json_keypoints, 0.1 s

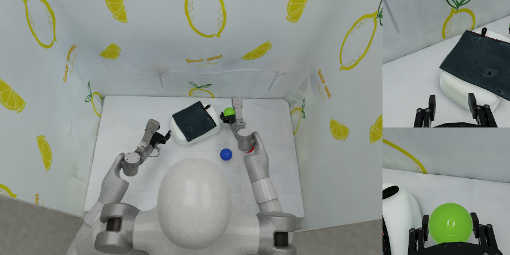R 574 -145 73, 78 17 -60, 22 -98 1, 60. L 441 167 134, 79 -36 -50, -41 -91 0, 49. Camera -43 8 1288, 40 2 -92, 5 -100 -1
{"right": {"points": [479.9, -166.0, 144.7, 565.3, -106.5, 72.9, 582.7, -184.3, 73.5]}, "left": {"points": [346.4, 210.2, 193.7, 427.0, 135.8, 134.1, 455.5, 198.3, 134.2]}}

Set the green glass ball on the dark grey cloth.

{"right": {"points": [474.4, -130.0, 177.3, 561.0, -72.6, 109.1, 578.1, -135.3, 108.8]}, "left": {"points": [346.4, 210.2, 193.6, 426.9, 135.6, 134.1, 455.6, 198.5, 134.1]}}
